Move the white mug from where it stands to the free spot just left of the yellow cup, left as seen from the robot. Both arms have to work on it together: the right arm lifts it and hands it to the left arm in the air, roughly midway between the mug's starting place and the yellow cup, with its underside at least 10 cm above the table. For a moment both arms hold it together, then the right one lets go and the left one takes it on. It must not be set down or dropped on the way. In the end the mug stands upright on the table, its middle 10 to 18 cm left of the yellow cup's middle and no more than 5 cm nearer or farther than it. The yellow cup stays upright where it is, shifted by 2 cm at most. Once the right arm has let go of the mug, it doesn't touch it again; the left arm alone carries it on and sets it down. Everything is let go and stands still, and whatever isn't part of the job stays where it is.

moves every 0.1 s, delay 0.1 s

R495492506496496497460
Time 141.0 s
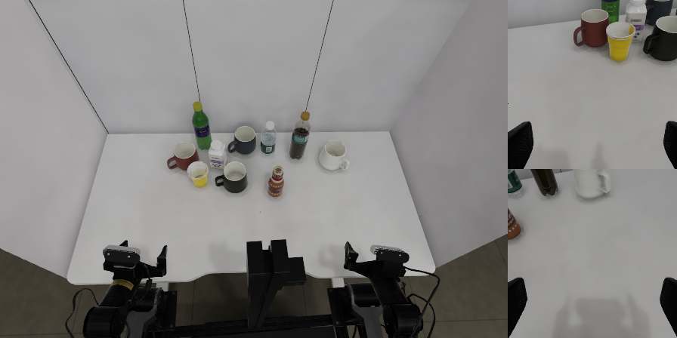C558 R584706322500553585599512492100 L433702320505552585599505490100

R490483511492491494460
R483471526487484490460
R478463538484478488475
R480464555484474489488
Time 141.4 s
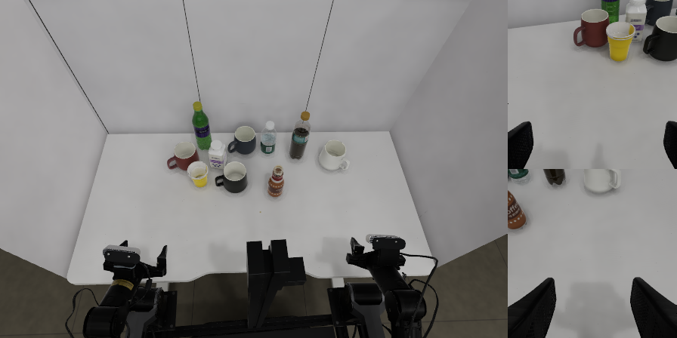C558 R582703325497560580600506499055 L433702320505552585599505490100

R482467567486472491500
R489478576489472495500
R495485581491473497500
R502496582494474499500
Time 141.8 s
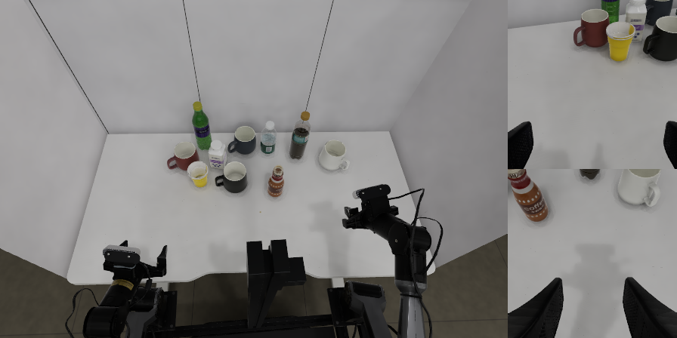C558 R576692348482576563595498530043 L433703320505552585599505490100

R507503582496476500500
R513513580499478502500
R517520578501480503500
R521527574503482504500
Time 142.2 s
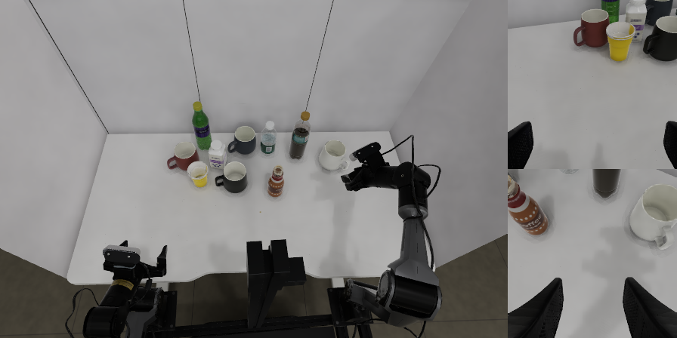C558 R578695376467580550585502553043 L433703320505552585599505490100

R524532571504483505500
R527538566506485505500
R529543561507486505500
R529546554508488505500
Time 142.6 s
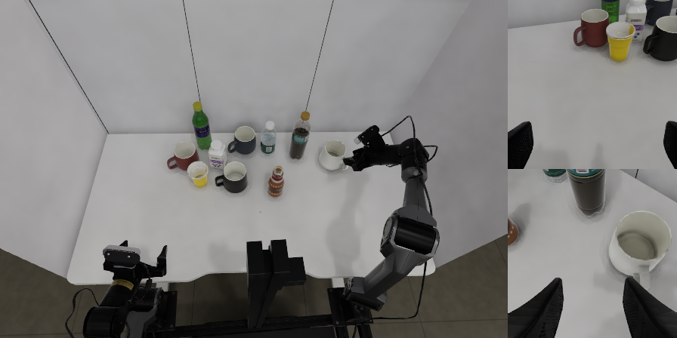C558 R586708399454576545574505567043 L433703320505552585599505490100

R529547548509490505500
R524539537508493504500
R519531528507495503500
R511515517506497502500
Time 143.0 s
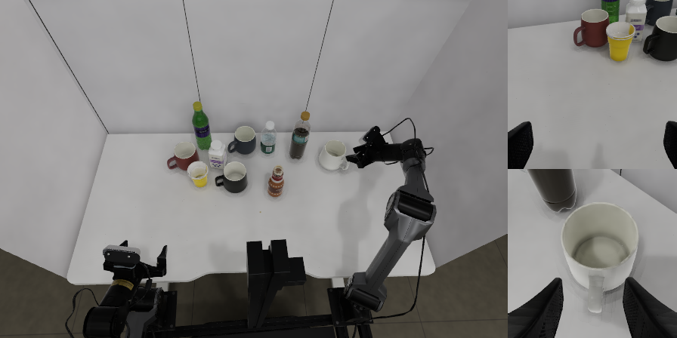C558 R595725413445571545567505574043 L433703320505552585599505490100

R505503509504498501500
R502496505503499500500
R501495504
R500496503
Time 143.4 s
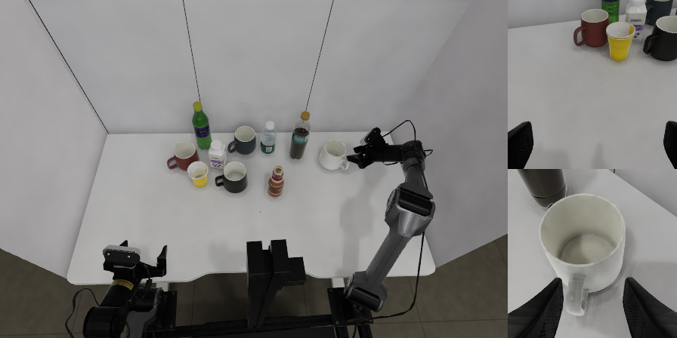C558 R597729416444569545565504575043 L433703320505552585599505490100

R500497502
R500497501
R500498501
hold
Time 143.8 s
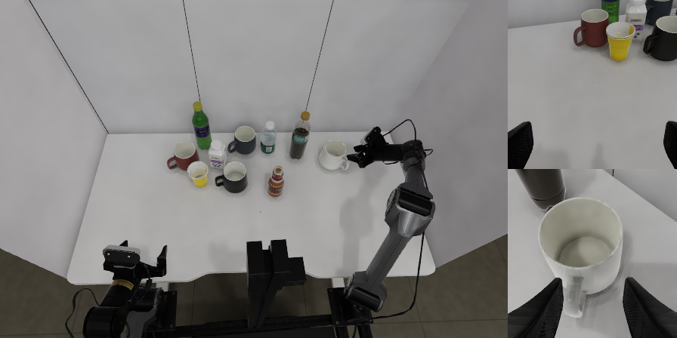C558 R597728417444569546565503576043 L433703320505552585599505490100

hold
hold
hold
R496501494500504500500
R493501488500509500500
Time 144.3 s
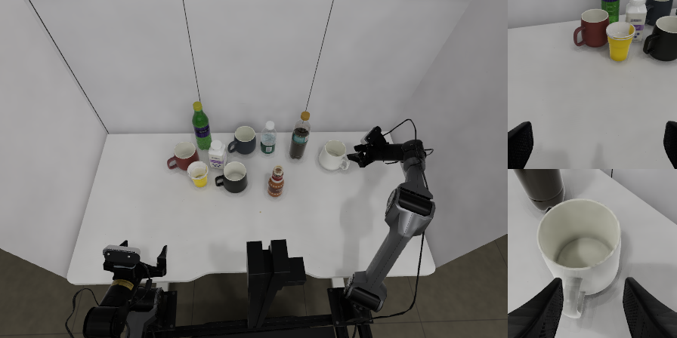C558 R597728417444568547566503576043 L433703320505552585599505490100

R492512487497511497500
R492522490494510493500
R494531495493507492500
R495537497493504493500
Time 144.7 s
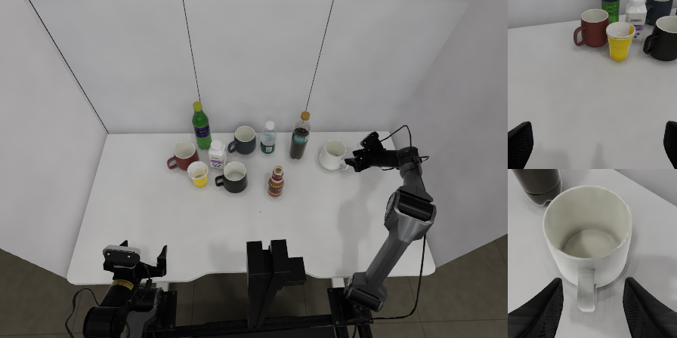C558 R595732413450571550573503569043 L433703320505552585599505490100

R498532498495502495500
R500529498497501497500
R500520497498500498500
R499512497
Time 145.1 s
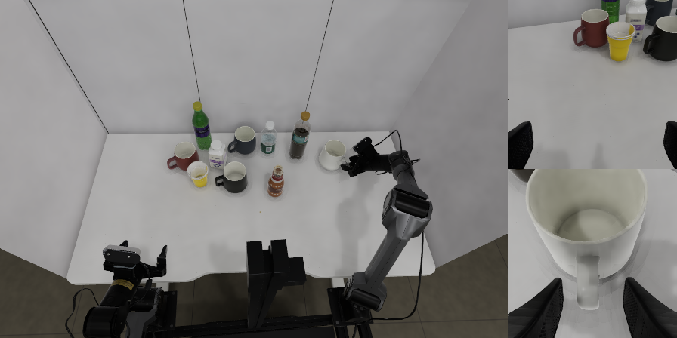C558 R594740413455575547574503567043 L433703320505552585599505490100

R498506498
R498504499
R498505499499501499460
R498504499499501499460
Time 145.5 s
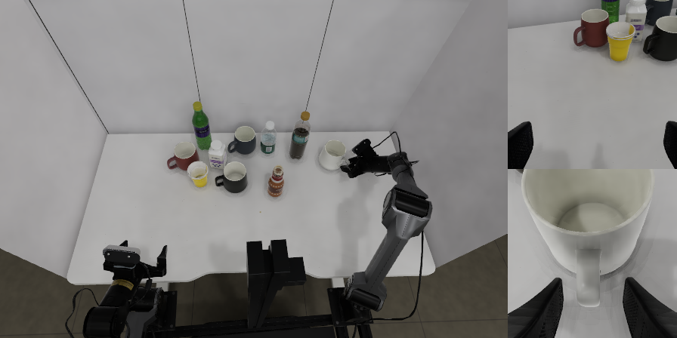C558 R594742413455576547574502567036 L433703320505552585599505490100

R498502499499500499471
R500501499499500500487
R499501499499500500487
R500500500500500500487
R500501500
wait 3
R499492498 L501484505499502500460
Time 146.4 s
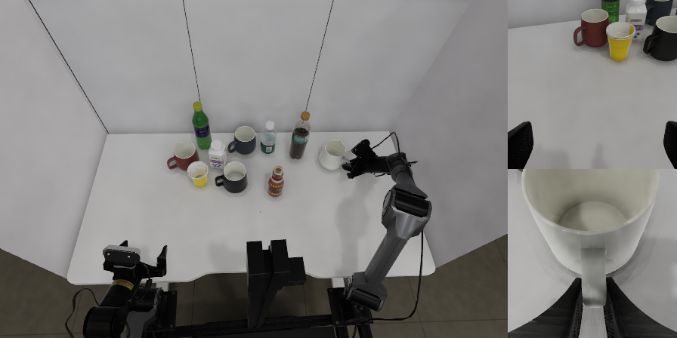C558 R594742412455576547574502567014 L433703320505552585599505490100

R500484496501500499490 L502468510499503500460
R499469491503499498490 L506447523498505500460
R499455486505498497490 L508435532498506501467
R496439480507496496490 L513433544497508501480
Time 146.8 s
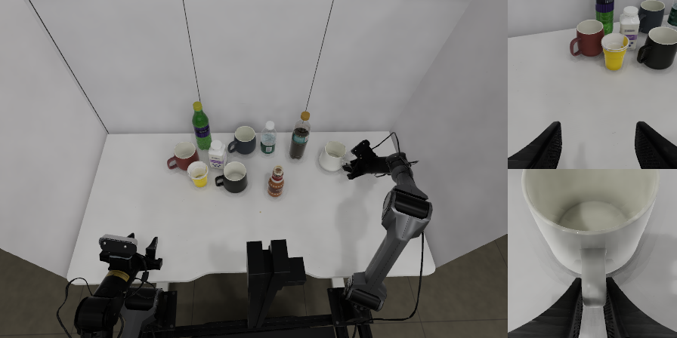C558 R594742411456577546574502567014 L434694322508553585599505487055

R493428475509496497490 L517435551497508501492
R488426470509495497490 L523443558497508501500
R485427467509494497490 L527449562497507501500
R479431467508494496490 L534458565497507501500
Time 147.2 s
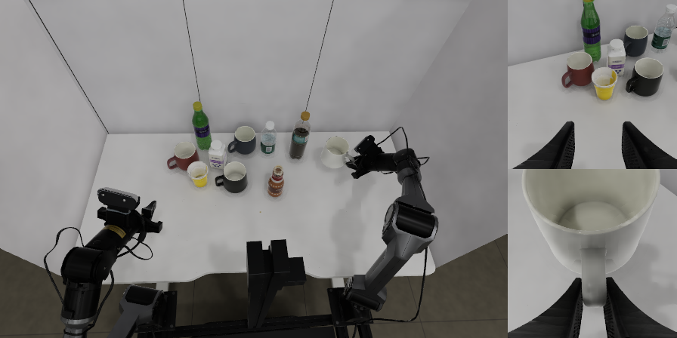C558 R591722402457576549570493572014 L440670340517556581597506476035

R473433467508493496490 L538465567498507501500
R465437472507493497490 L543475567498507501500
R455441475506492497490 L548481566498507501500
R446448485505491498490 L555488565498507501500
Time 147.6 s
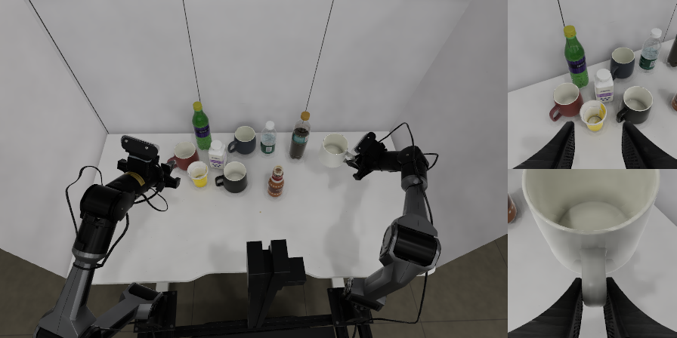C558 R582704392457576549563486576014 L452659362522559578594507468035

R441451493506491497490 L558493564499506501500
R438459506506492498490 L561503560499506502500
R436465513506493498490 L563507555499506502500
R437473522505495499490 L566515550499506501500
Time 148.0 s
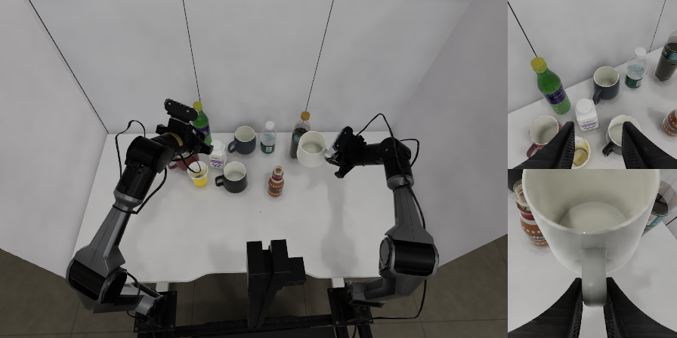C558 R562694388454577544552483584014 L471659384527562574591508460035

R439480530505496500490 L568520546499506501500
R446486534505497500490 L566526539499506501500
R451487535506498501490 L564527534500506501500
R462487531506499501490 L552525524500504501500
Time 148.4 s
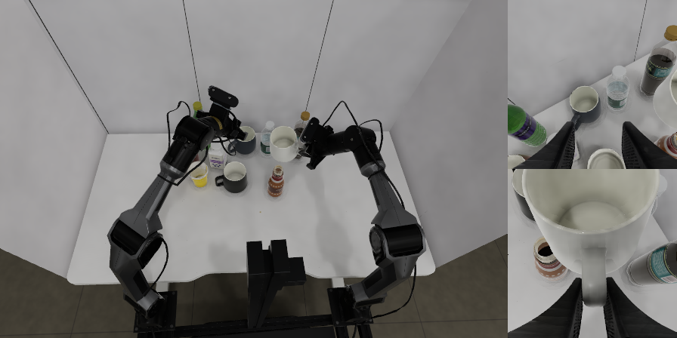C558 R541694395453580538544483588014 L493667400532564570588509453035

R470485527506500502490 L542520517500503500500
R483482519507501503490 L524509509
R493479513507502503490 L511501505
R498478509507502503490 L503497502
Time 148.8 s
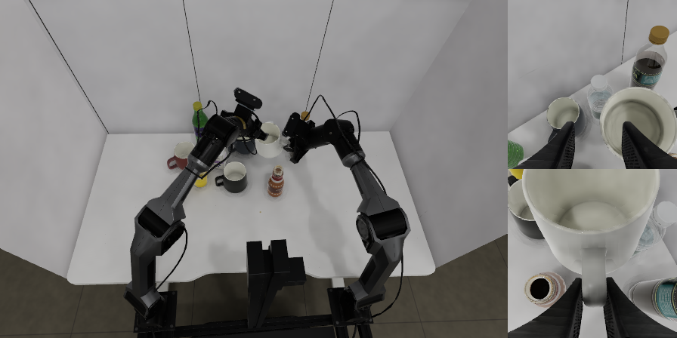C558 R532697400453580537541483590014 L506674405534565568585509449035

R500477509507502503490 L501497500
R500477508507502503490
R500478507507502503490
R500482506506501502490
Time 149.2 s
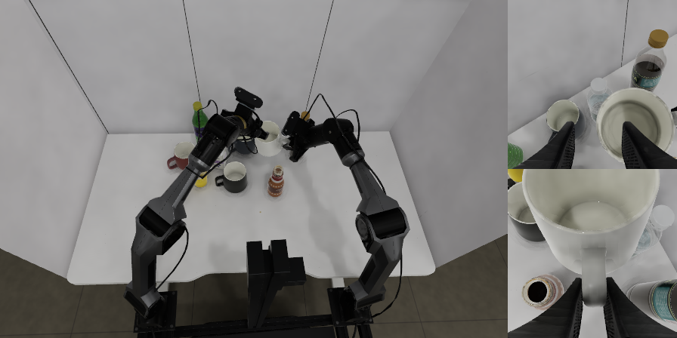C558 R532695401453580538542482589014 L506673406534565568586509449035

R500486504504501502490
R501490502503501501490
R501494500
R501497500
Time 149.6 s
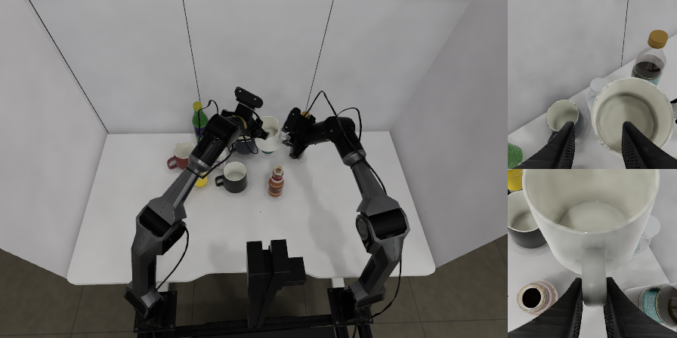C558 R531692403452578541543479588014 L506673406534565569586509449035

hold
hold
hold
L503510509
L506519517500501498500
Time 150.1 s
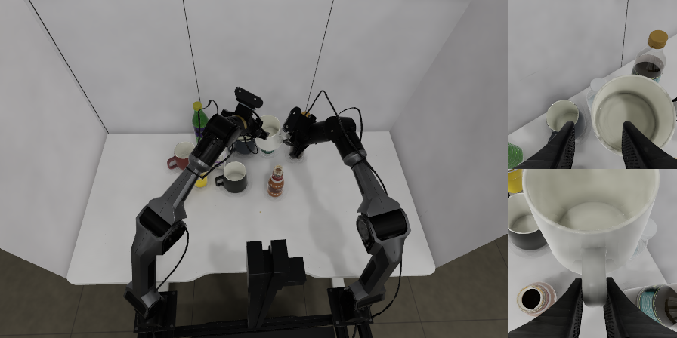C558 R531691403452577542543479588014 L506674406534565568586509449035

L509524523
L511525525
L510520522
L509513518
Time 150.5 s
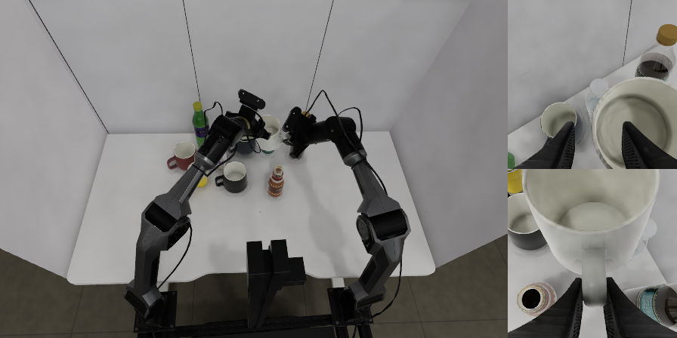C558 R531691403452577542543479588014 L508682412534566568586508450035

L506503511
L503498506
L501495504
L501494503
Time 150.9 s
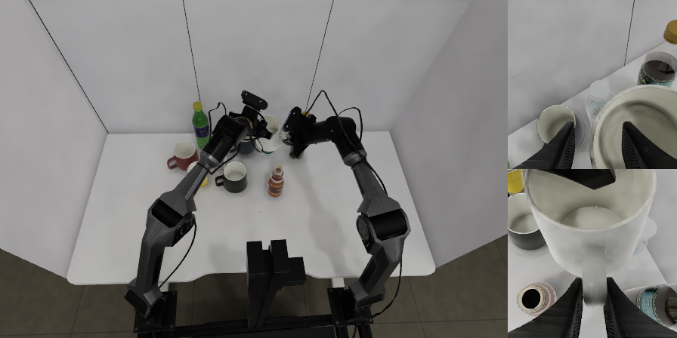C558 R531691403452577542543479588014 L510685415534566567586508449035

L500495503
L500497503
L500498502500500499466
L500499500500500499466
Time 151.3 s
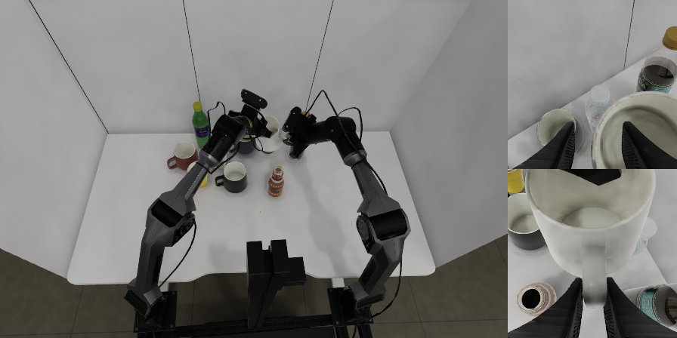C558 R531691403452577542543479588014 L510684415535564568586508449028

L500500500499500500480
L499501500499499499491
L499501500499499499491
L499501499499499499491
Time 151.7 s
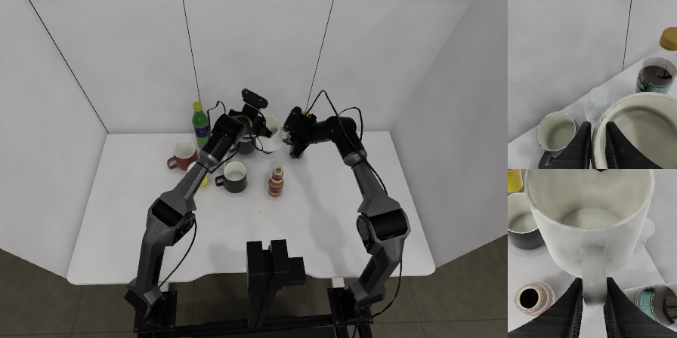C558 R532691403452577543543478587014 L510684416536564568585509448011

hold
hold
hold
hold
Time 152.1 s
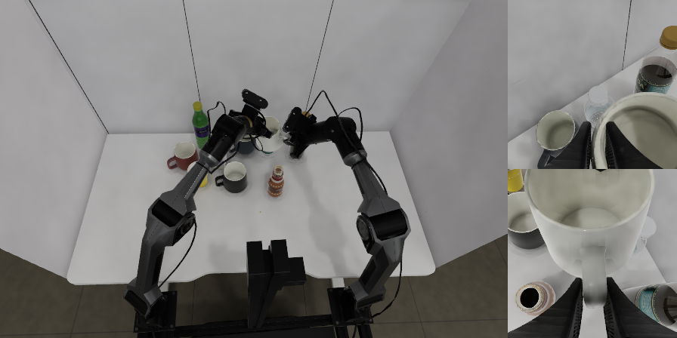C558 R532691403452577543543478588014 L510684415536564568585508448011

hold
R499499500500500501529
R499499500500500501529
R499500499500499500523 L500497501
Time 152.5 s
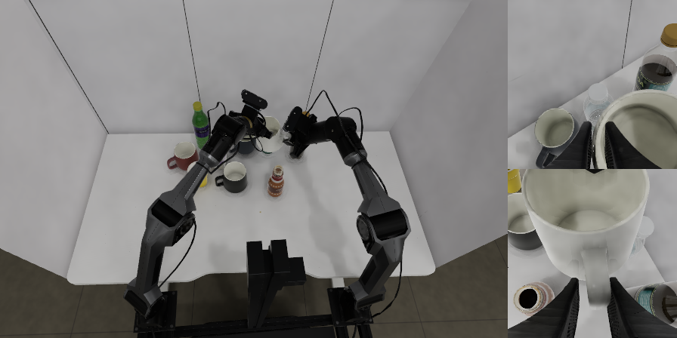C558 R532690404452576544545478587028 L510686415535566567586507449009

R498503496499497499505 L501492502503501500493
R499507498498498498500 L501489501503501500493
R500507498498498498500 L501489500503502500493
R501507498 L501492499503502500493
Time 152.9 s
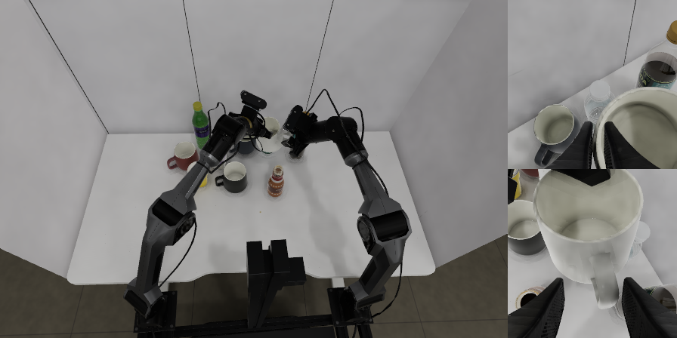C558 R531689403451575544545478586042 L510686416535566567586506450008

R513504493 L501496499
R524501487499501499500 L501497499
R534496474498504500500 L492495497501499499493
R540489466499508501500 L483495495
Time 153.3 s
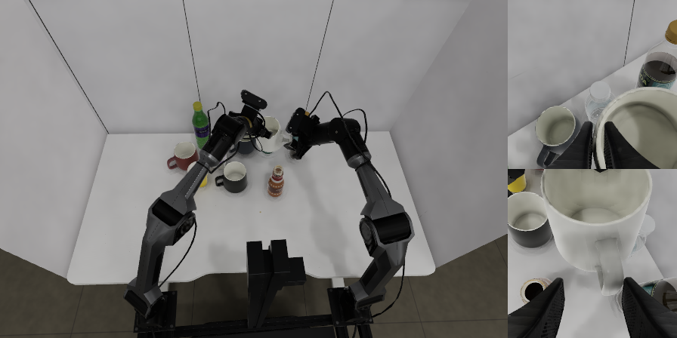C558 R535689400452576543544478587042 L510686415535566567586507449008

R538485459499511502500 L463497490500496499493
R534484456499512503500 L447497487500495498493
R527488461498512503500 L432499485500493498493
R522493467498512502500 L425499483500492497493
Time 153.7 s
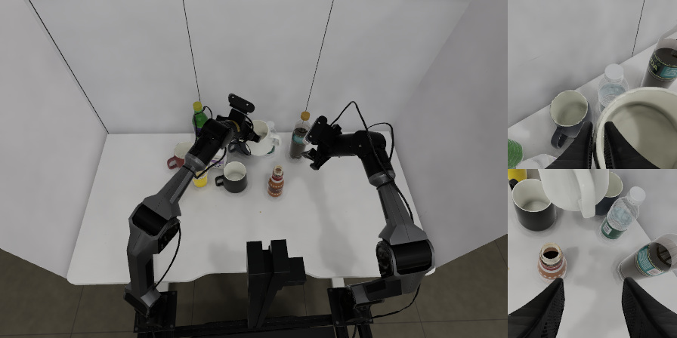C558 R546683388455575548552478582042 L498686411532567567587507451008

R514499480498509501500 L423500482499491497493
R510503491498506500500 L423502481499491497493
R507505498498503499500 L424504482498491498493
R506505500 L424506482498490498493
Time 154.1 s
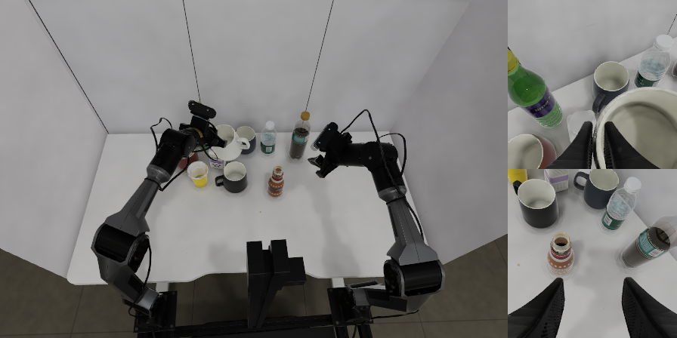C558 R549680381456574551558480579042 L475685405527567569591505459008

R505505500 L424509483497489498493
R505505500 L424511483496489498493
R505505500 L425516485495488499493
R503503500 L426521485494487499493
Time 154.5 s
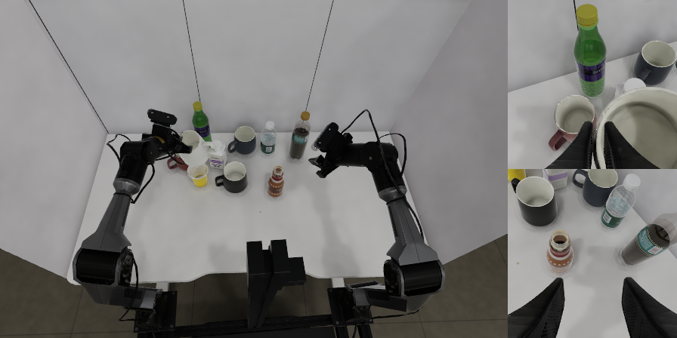C558 R550681381457575551559480578042 L445687398517568571596503473008

R502502500 L429532486492485500493
L432541487491484500493
L444554492490484501493
L454563497491484501493
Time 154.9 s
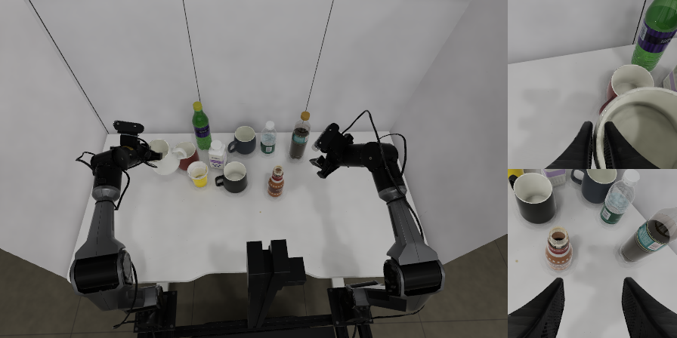C558 R551682381458575551560481578042 L420695393504573569599504490008

L469568502492486502493
L480571503492489502493
L488565503493492501493
L494559503495495501493
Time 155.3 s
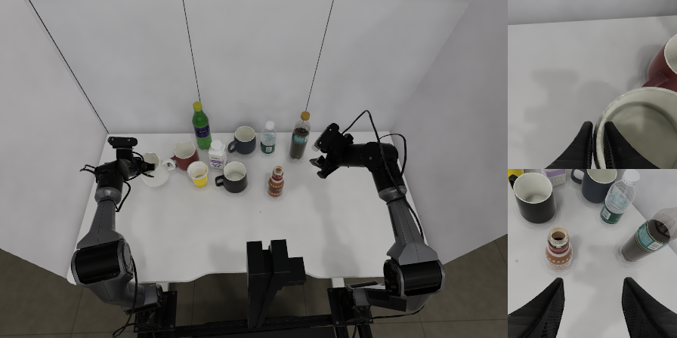C558 R551682381458575551560481578042 L410714392492578563600507504008

L498549502496497500493
L500543501497498500493
L501534500497499500493
L501529499497499500493
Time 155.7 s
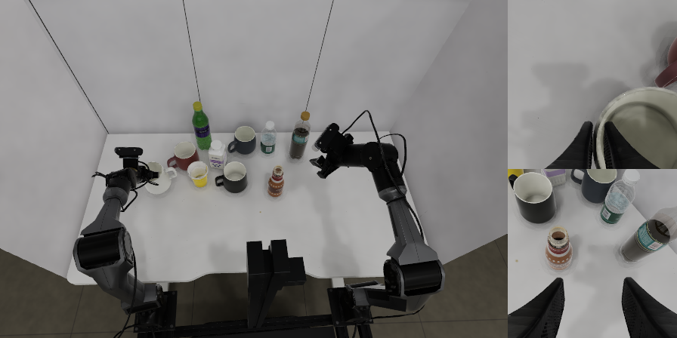C558 R551682381458575551560481578042 L409728393489579560599509507008

L501521498
L501515498
L501511498
L501510497
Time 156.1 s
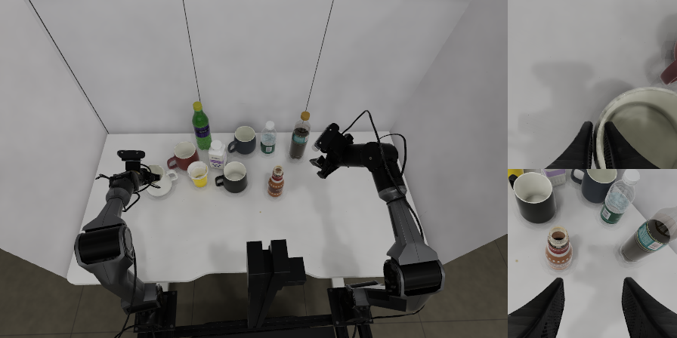C558 R551682381458575551560481578042 L409732393488579560599510507008

L501511497
L501511497
L501509497498499499527
L501506498498500499527
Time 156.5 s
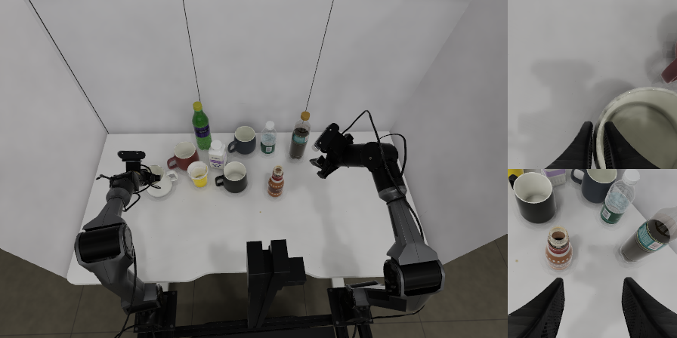C558 R551682381458575551560481578042 L409733393488579560599509507011

L501506497498500500520
L501508495497501500500
L501507496497501500500
L501507496
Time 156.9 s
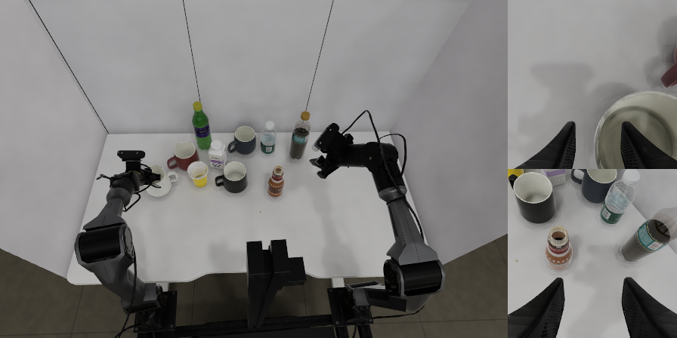C558 R551682381458575551560481578042 L409732394488579560599509508034

L500505497
L501504497
L501503497
L500502498
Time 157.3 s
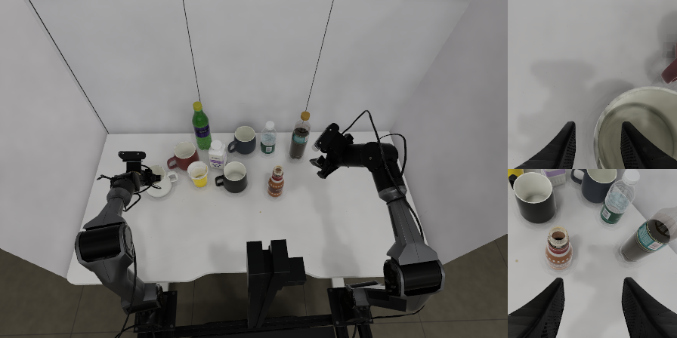C558 R551682381458575551560481578042 L409734393488580559599509507034

hold
hold
hold
hold
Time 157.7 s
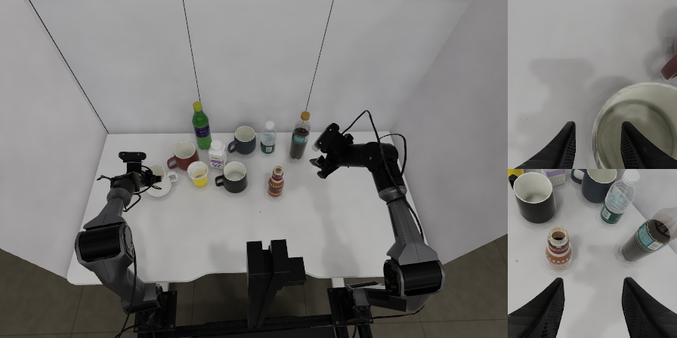C558 R551682381458575551560481578042 L409734393489580559599509507034

L500486498
L501473496
L502458491
L502447488
L501451485
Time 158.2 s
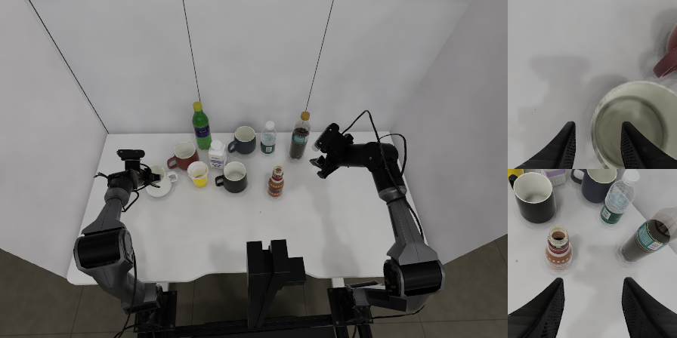C558 R551682381458575551560481578042 L410728391490581557599508506034

L501459484
L500474489
L499484495
L498490499
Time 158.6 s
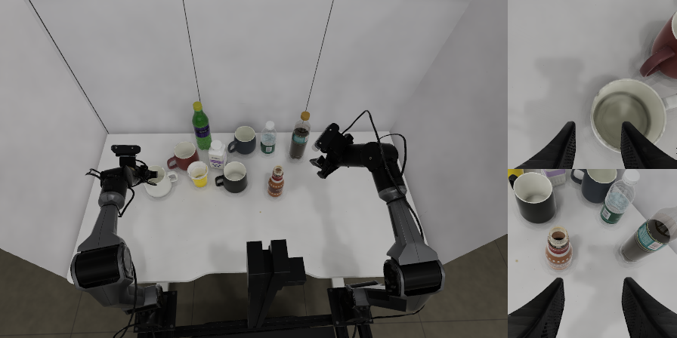C558 R551682381458575551560481578042 L411717386490581558600508506034

L498492501
L498491501
L498491501
L498492501
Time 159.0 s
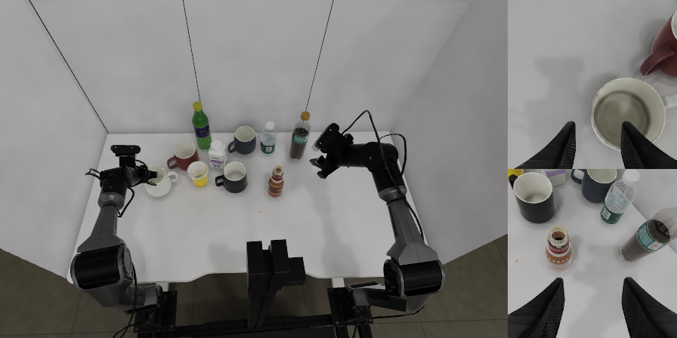C558 R551682381458575551560481578042 L411717386490581558599508506034

L499495501
L499498500
hold
hold
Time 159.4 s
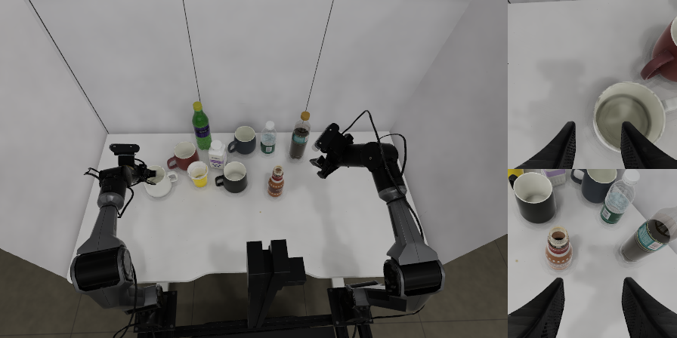C558 R551682381458575551560481578042 L411715386489580559599509506034

hold
hold
hold
hold
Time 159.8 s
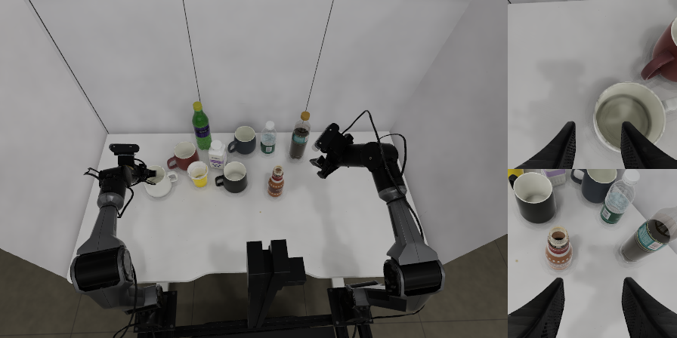C558 R551682381458575551560481578042 L411715386489580559599509507034

hold
hold
hold
hold
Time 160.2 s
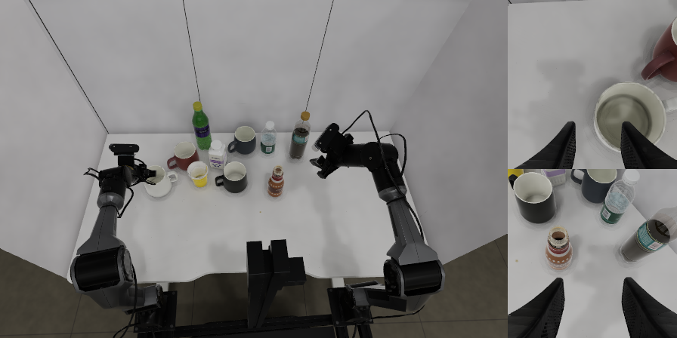C558 R551682381458575551560481578042 L411715386489580559599509507034

hold
hold
hold
hold
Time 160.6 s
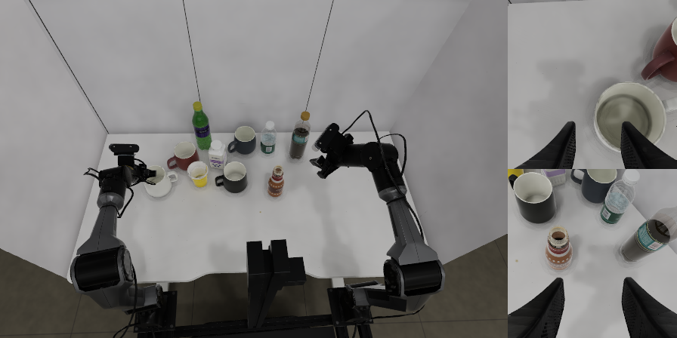C558 R551682381458575551560481578042 L411715386489580559599509507034

done
